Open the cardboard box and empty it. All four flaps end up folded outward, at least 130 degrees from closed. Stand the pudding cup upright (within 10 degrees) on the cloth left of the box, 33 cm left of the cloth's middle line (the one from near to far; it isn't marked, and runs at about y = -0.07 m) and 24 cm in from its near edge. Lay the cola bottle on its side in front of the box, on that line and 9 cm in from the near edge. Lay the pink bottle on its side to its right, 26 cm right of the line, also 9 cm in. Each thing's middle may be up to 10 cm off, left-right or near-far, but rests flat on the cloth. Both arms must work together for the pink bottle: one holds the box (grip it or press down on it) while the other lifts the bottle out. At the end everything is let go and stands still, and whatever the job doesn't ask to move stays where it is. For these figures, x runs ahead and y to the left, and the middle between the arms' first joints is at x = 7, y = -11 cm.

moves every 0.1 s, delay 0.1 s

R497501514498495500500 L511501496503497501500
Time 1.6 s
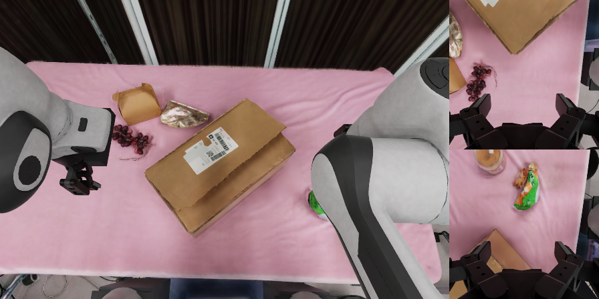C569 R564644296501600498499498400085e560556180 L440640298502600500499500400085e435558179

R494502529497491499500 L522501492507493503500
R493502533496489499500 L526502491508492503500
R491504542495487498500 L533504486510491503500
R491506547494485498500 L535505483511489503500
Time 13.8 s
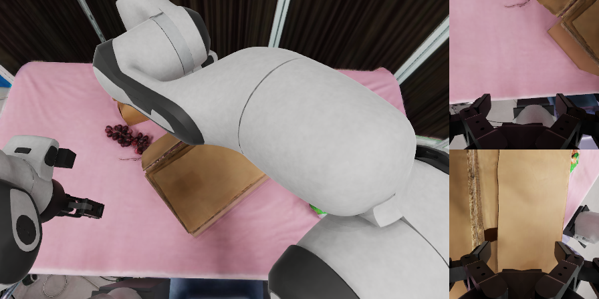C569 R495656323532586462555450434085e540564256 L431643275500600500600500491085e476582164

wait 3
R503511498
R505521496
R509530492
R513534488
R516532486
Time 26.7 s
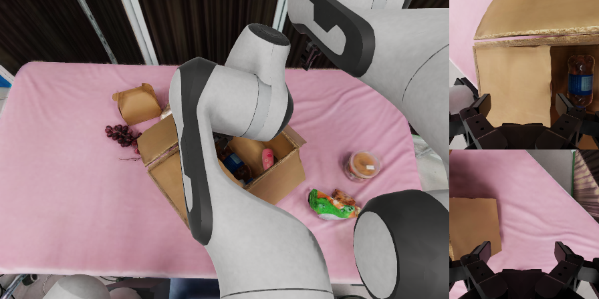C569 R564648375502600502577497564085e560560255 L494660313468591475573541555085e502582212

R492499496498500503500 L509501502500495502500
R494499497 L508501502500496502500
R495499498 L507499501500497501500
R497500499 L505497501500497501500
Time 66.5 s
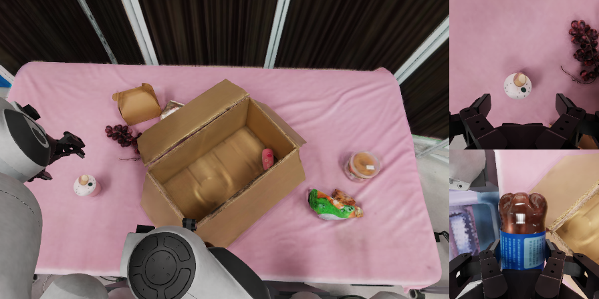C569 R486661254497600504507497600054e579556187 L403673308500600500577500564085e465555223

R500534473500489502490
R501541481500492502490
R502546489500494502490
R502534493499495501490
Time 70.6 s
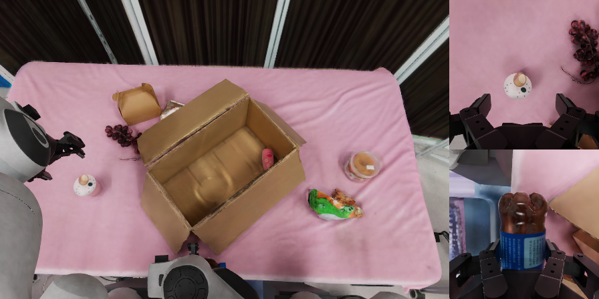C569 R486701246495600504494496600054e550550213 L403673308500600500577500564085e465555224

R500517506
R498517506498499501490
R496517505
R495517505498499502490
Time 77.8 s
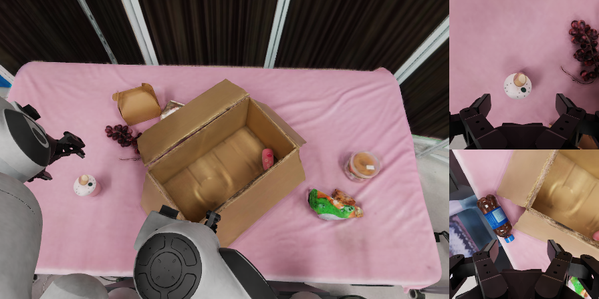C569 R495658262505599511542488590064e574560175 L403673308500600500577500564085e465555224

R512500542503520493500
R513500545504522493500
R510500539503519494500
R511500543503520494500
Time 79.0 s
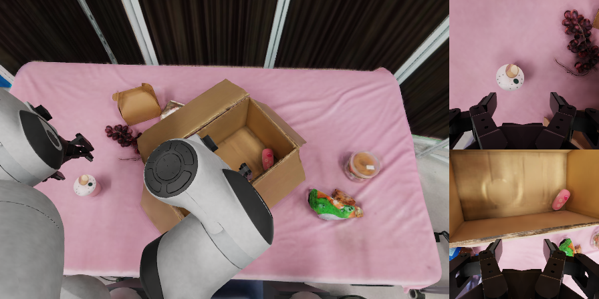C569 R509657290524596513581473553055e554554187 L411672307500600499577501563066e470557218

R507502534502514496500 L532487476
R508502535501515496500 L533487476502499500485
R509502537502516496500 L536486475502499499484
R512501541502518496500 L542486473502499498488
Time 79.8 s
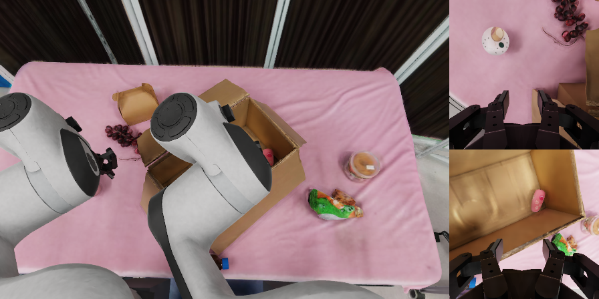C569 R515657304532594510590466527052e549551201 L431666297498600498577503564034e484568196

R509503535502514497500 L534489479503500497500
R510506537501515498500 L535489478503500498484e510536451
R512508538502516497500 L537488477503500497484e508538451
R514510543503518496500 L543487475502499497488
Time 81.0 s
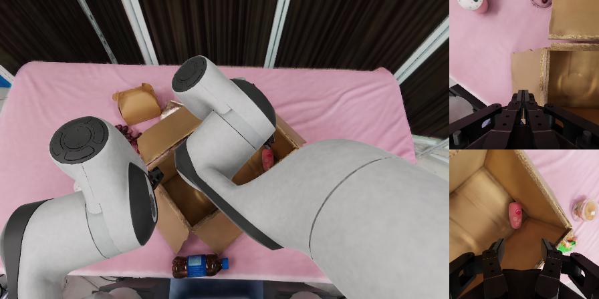C569 R526668322543591500590458493050e551551230 L459661287498600500576502564001e486585170

R508544517502502502500 L523506510500500497499e508501508
R507536514502502502500 L518504509500500497499
R507532513502502502500 L513502507500501496499
R506528512503502502500 L511501505501501496499
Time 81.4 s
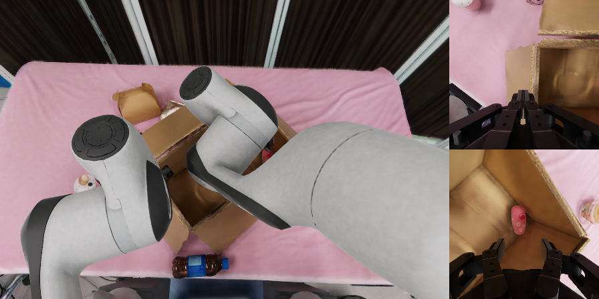C569 R528677323542591499590458492050e553553238 L463663289496600499576503565001e488586172

R506527512503502502500 L510501503501501495499
R506525511503501502500 L510501503501501495499
R505524511503501501500 L509500502500501496499
R505523511503501501500 L507500502500501497499
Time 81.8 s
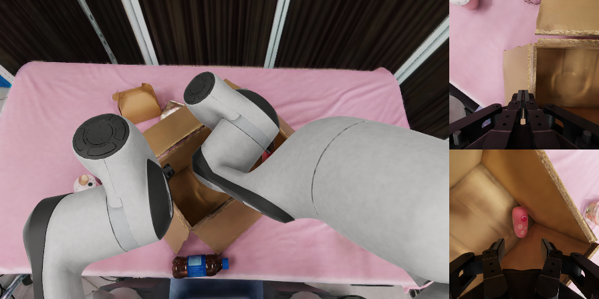C569 R529681324542591500590458492050e554554241 L464663289498600500576501565001e489585172

R504523510503502502500 L505500501
R504523510502502502500 L503500501e504503501
R504521510502501502500 Le505505501
R503518510502501502500
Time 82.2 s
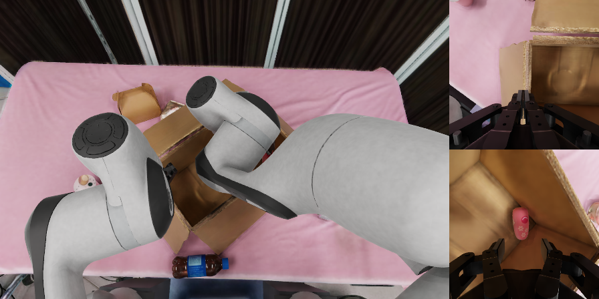C569 R530684324543590500590458492050e554555243 L466663290500600500576500565001e488585173

R502515510503501502500
R502513510503501502500 L498499499
R502512510503501502500 L499499498
R502512510503501502500 L500499498
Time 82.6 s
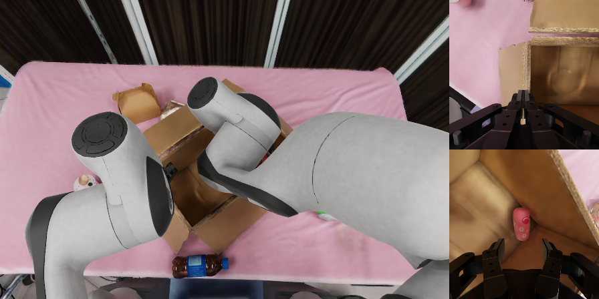C569 R530685324542591500590458492050e555555245 L466663290501600500577500564001e489585173

R502512507 L500499498
R501509504
R500505502
hold
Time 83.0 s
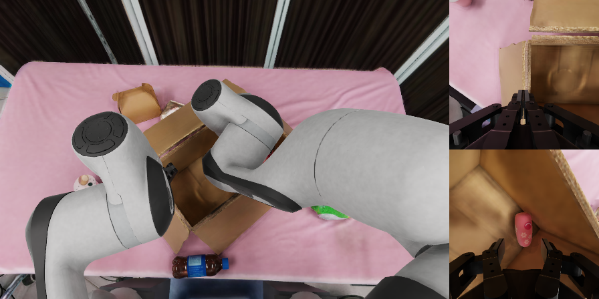C569 R530689326541591501591460491050e555556247 L466663290501600500577500564001e489586173

R500498502
R500497502
R500497502
R500497502
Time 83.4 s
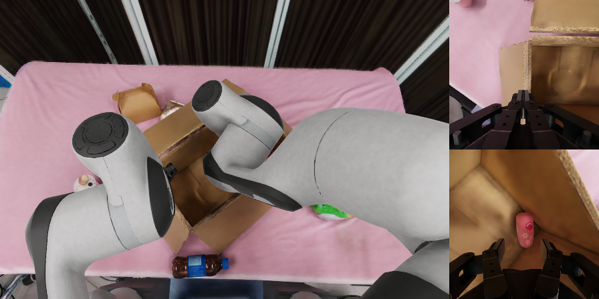C569 R530689326541591501591460490050e556556247 L466663290500600500577500564001e490586173

R500497501
R501497501
R501498500
R501498500
R501498499
hold
R507509498500498500500 L502510501
R513520497501497501500 L504519503
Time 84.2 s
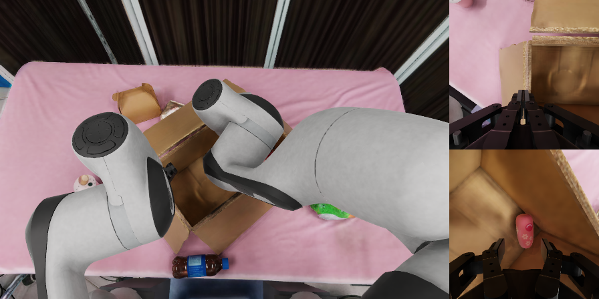C569 R530689327541591502591460490050e556556247 L466663290500600500577500564001e490587173

R518532496501496501500 L503522503
R519539495500497502500 L500520504
R513535494 L499514504
R509532496 L499511505
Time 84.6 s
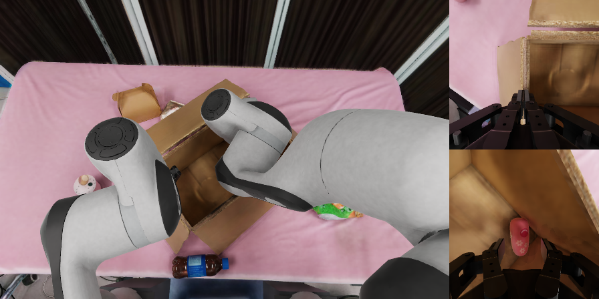C569 R536695326541591505591459494050e557557250 L467669289500600499576501564001e491587174

R506528498 L499510504
R505525499 L499509504
R502520498 L499508504
R502518498 L499508504e499495504
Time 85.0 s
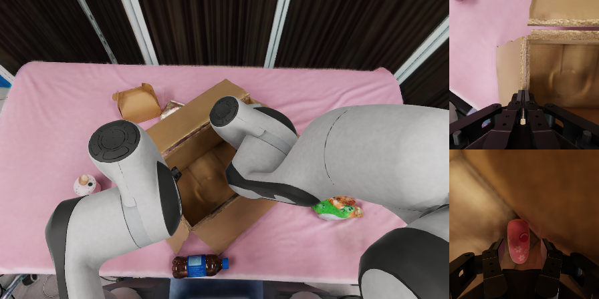C569 R538701326540591505591460494050e559559254 L467670289500600499576501564001e492587174

R501517498 L499508504e500496504
R502517499 L498509504
R502516498 L498508504
R502517498 L498505504
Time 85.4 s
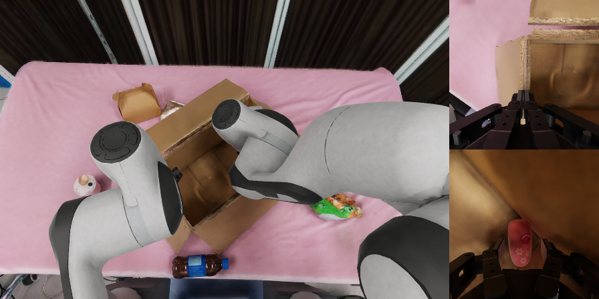C569 R539703326540592505592460494050e559560255 L467672289500600498576501564001e492587175

R502517499 L498504504
R502516499 L498504503
R502514499 L498504503
R501512499 L497504503
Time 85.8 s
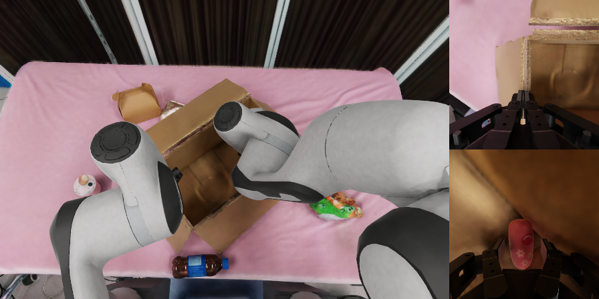C569 R540705326540592505592461494050e560561257 L467672290501600499576500564001e493587175

R501510499 L498504502
R500509500 L498504501
R500508499 L499504500
R499506500500501500460 L499504499
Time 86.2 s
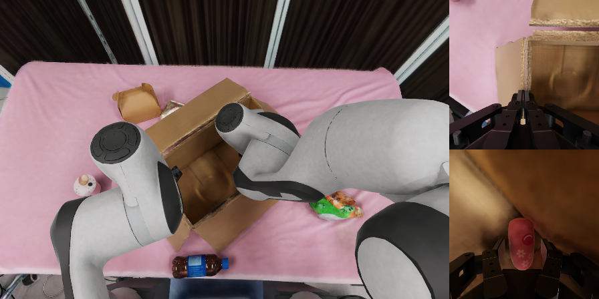C569 R540707326539592504592461494050e560562258 L467672291500600500576500564001e492587175

R499503501500500500460 L499504499
R499501501500500500460 L499504499
R500500501500500500463 L499504499
R501500501500500500470 L499504499
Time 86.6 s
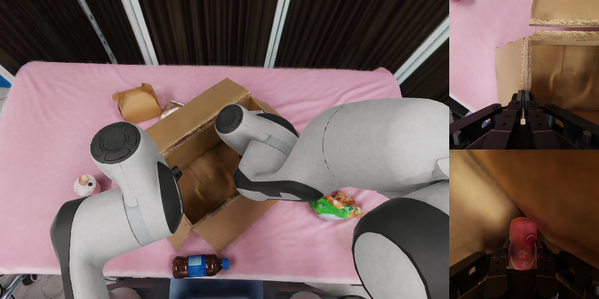C569 R540708326539592504592461494030e560562259 L467672291500600500576500564001e492587175

R501500500500500500470 L499504499
R500500500500500500470 L499504499
L499504499
L499504499
L499504499
L499504499
L499504499
L499504499
L499504499
L499504499
L499504499
L499504499
L499504499
L499504499
L499504499
L499504499
L499504499
L499504499
L499504499
R493487500 L499504499
R486474499 L499504499
R485473499 L499504499
R484461497 L499504499
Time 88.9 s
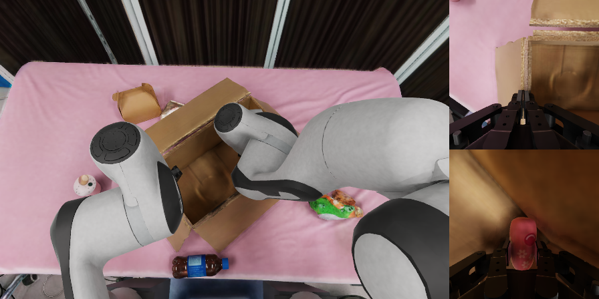C569 R537706327538592505592463492030e559561257 L467672291500600500576500564001e492587176

R485452495 L499504499
R486446493498499497490 L499504499
R490441493498498497490 L499504499
R493439492498498497490 L499504499e501501500
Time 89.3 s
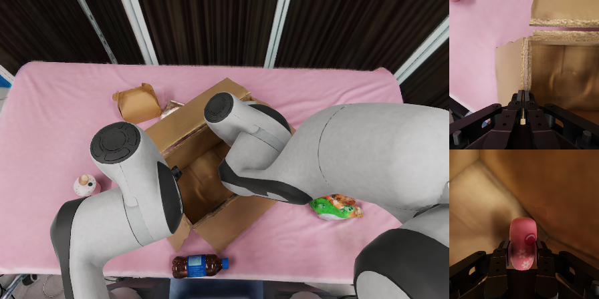C569 R532695328538592505592463492030e557558251 L467672291500600500576500564001e492587176

R497438491498498498490 L499504499e501502500
R499450490 L499504499
R501450488 L499504499
R502450486498499499490 L499504499
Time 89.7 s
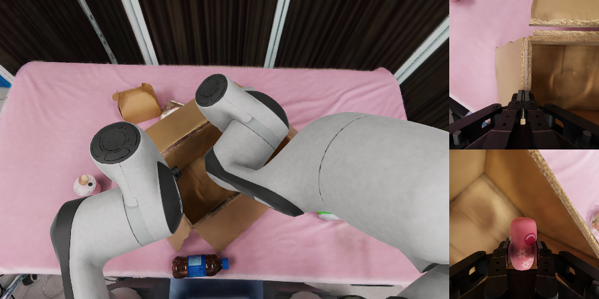C569 R531683328539592505592462491030e555554242 L467672291500600500577500564001e492587176

R502446484 L499504499
R501452485 L499504499
R503454476498503499490 L499504499
R506457466498507499490 L499504499
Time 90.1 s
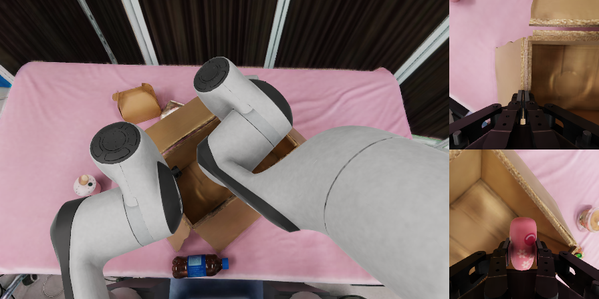C569 R532670327539592505592462489030e553551231 L467672291500600500577500564001e492587176

R509457459497510499490 L499504499e505507500
R508466464498507500490 L499504499e506508499
R510475457498509500490 L499504498
R513484449498512500490 L499504498
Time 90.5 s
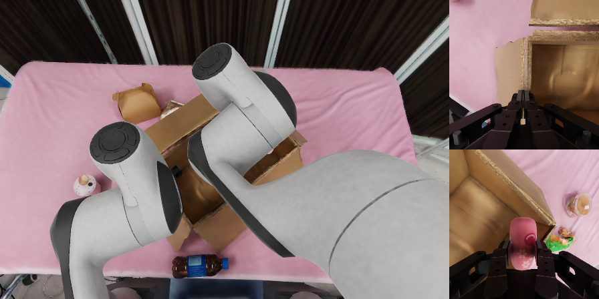C569 R534660321540592500590461479030e551550221 L467672291501600500577499564001e492587176

R515489443498514500490 L499504498
R517492439499517500490 L499504498
R517493437500518500490 L499504498
R516494439501518500490 L499504498
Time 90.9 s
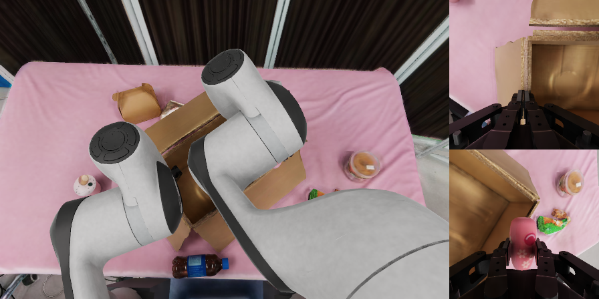C569 R538659308539591491585460466030e550550211 L467672291501600500577499564001e493587176

R516495439501518501490 L499504498
R516495438501519501490 L499504498
R515496440501519501490 L499504498e509513499
R515496439501519501490 L499504498e509514499
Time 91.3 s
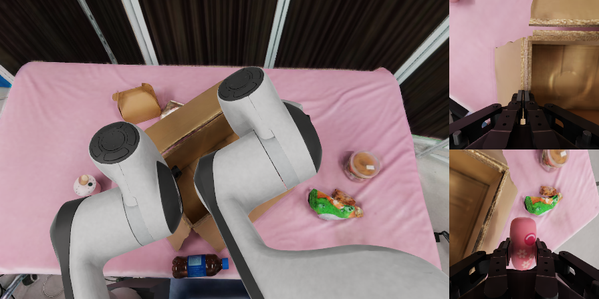C569 R543658295537591483577459451030e549551199 L467672291501600500577499564001e493587176

R514498439502519501490 L499504497
R513499441502518501490 L499504497
R513506442502518501490 L498496497
R512512443502519502490 L498489497
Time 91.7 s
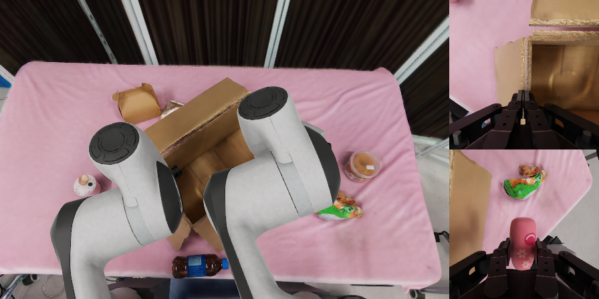C569 R548658281535591477565459437030e549555187 L467672291501600501577499564001e493588175

R511517446502518502490 L498483496
R509527455502516502490 L497474495499500500514
R506536463502514502490 L496466493499500500505
R503544470502512502490 L495461491
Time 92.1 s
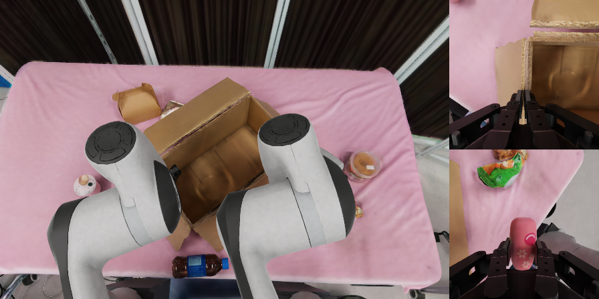C569 R552664270531591471553458426029e548558180 L466669291502600501576498564011e494589175

R500537479502509502490 L496466491499500502495
R498540485502507502490 L494466485499501502529
R496543491502506502490 L491465479498501502529
R496550494501506502490 L488462474498501502525e497521479
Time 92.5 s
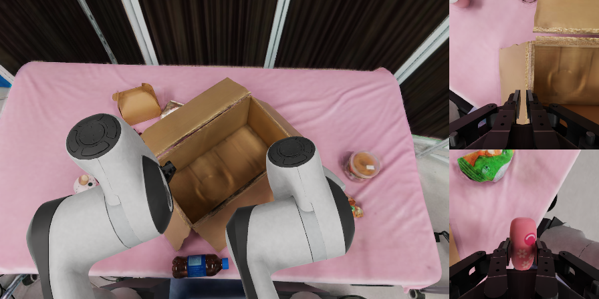C569 R553675266528591470547460422030e548557182 L464662290502600501576498564018e493591173

R497543494500505502490 L489466476499500502517e498520481
R497544494499505502490 L488467474499500502540
R496546495499506503490 L486467471499500503532
R496548496499506502490 L484466468499501502531
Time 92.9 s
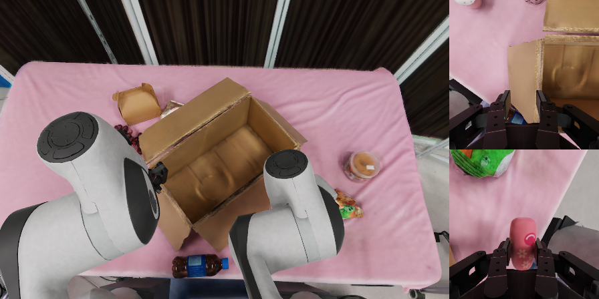C569 R553688265527592470545461420030e547553193 L461654285502600500576498565043e493594170

R497542495499505502490 L486470471500501502523
R498538495499504502490 L487473473500500502533
R499533496499503501490 L488477474499500502525
R500529496 L489480475499500502516
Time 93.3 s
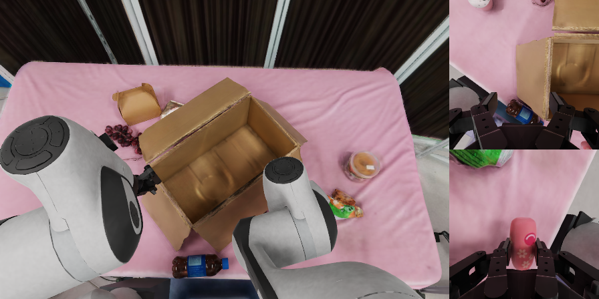C569 R552698265524592469542461418029e547551207 L458648281502600501577498564072e492596167

R500524496 L490482477499500501508
R500519497 L492485480
R500515498 L494488482
R500512499 L496491484
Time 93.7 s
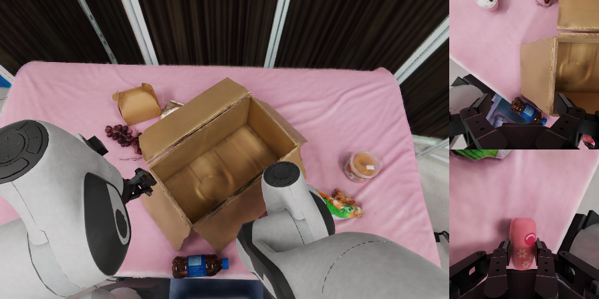C569 R552705264524592468541460418029e549550218 L456644278502600501577498564085e492598165

R500511499 L497493485
R500511500 L497493486
R500511500 L497493486
R500510500 L498494489
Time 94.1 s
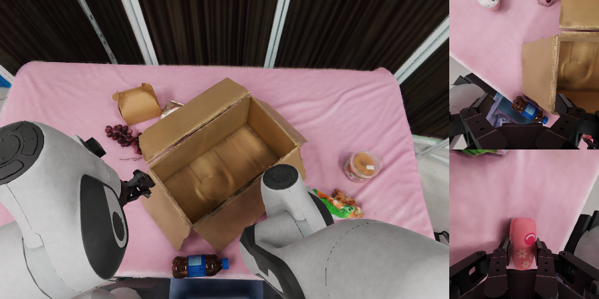C569 R552708264524592468541460418029e551550224 L455643276501600500577499564085e491599164

R499507500 L499496493
R499504500 L500498496
hold
hold
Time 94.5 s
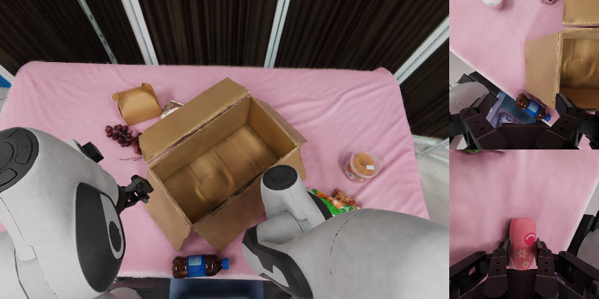C569 R552710264524592468541460418029e553551228 L455642274501600500577499564085e491601163

hold
hold
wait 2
R499501500501501500526
R499501500501501500526
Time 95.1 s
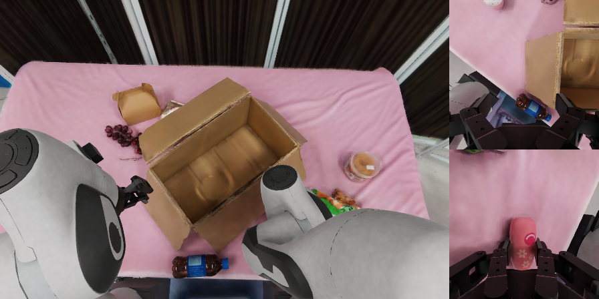C569 R552710264524591468541460418029e553551228 L455642274501600500577499564085e491601162

R499501500501501500526
R499501500501501500519
R500501500500501501511
hold
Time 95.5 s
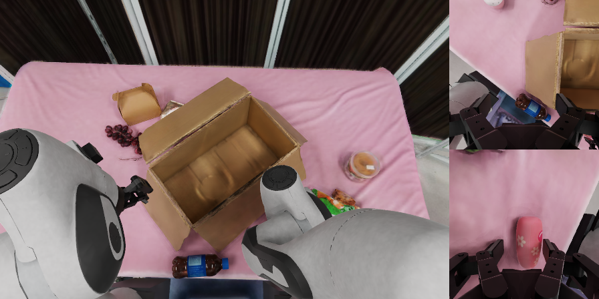C569 R552710264524592468540460418056e553551228 L455642274501600500577499564085e491601162

hold
hold
hold
hold
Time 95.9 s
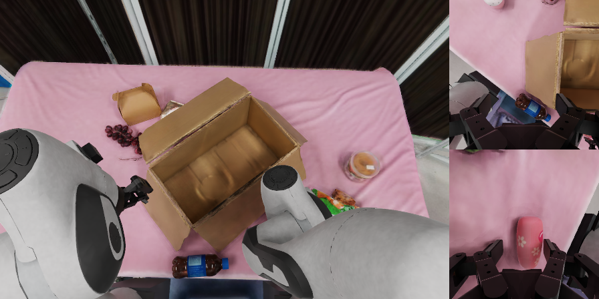C569 R552710264523592468540461417056e553551228 L455642274501600500577499564085e491601163

hold
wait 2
R498488503
R495476506
R495458508
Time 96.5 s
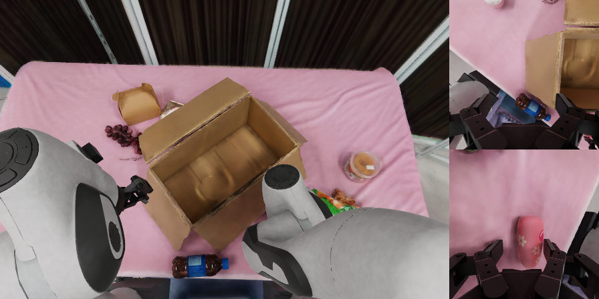C569 R551710264521592467539461417056e552551226 L455643274501600500577499564085e491601163

R496443509501497497500
R499428508502496496514
R502418504503496496514
R504413501503496497520
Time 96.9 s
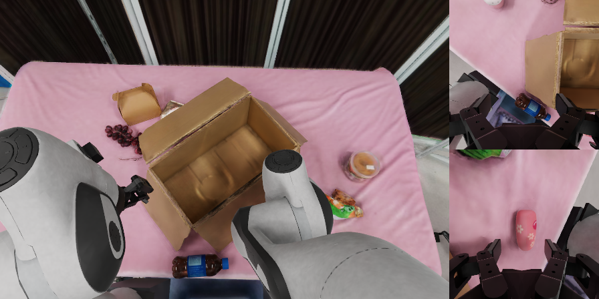C569 R549694267521591465538459417067e547551208 L455642274501600500577499564085e491600163

R503412498503497498511
R502421495503497499515
R500431494502498500509
R499454492501498501506
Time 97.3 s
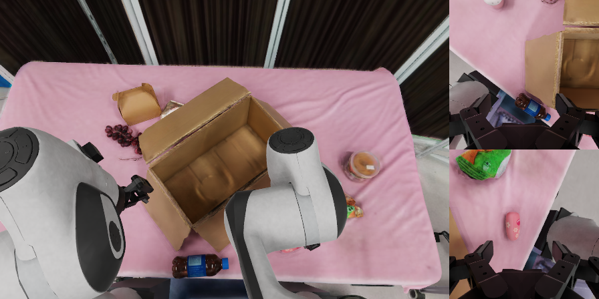C569 R550672269524591467539460417085e544556186 L455642274501600500577499564085e490600163

R499473491
R499487491
R498493490
R498494491
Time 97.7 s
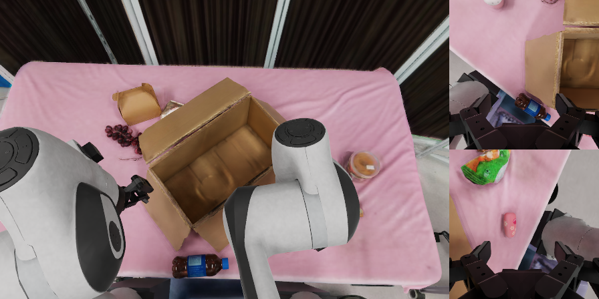C569 R551666269523592468539461416085e544559179 L455642274501600500577499564085e490600163

R498494491
R498494493
R499495496
R500497498
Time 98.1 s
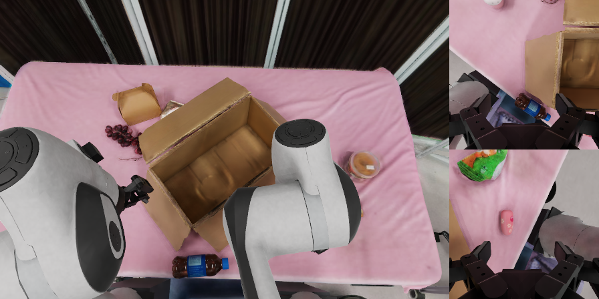C569 R550665267523592467540460418085e545559178 L455642274501600500577499564085e491600163

hold
hold
R501502499
R501502499
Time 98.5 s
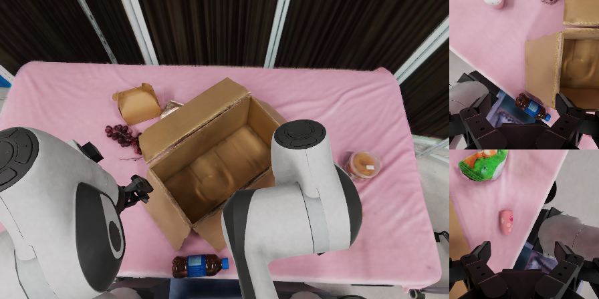C569 R550665267523592467540460417085e545560177 L455642274501600500577499564085e491600163

R501502499
hold
hold
hold
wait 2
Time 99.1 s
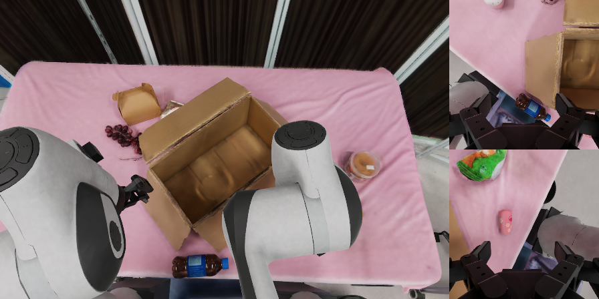C569 R550665267523592467540460418085e545560177 L455642274501600500577499564085e491600163

hold
hold
hold
hold
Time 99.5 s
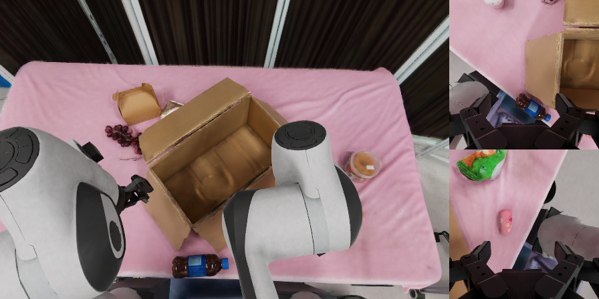C569 R550665267523592467540460418085e545560177 L455642274501600500577499564085e491600163

hold
hold
hold
hold
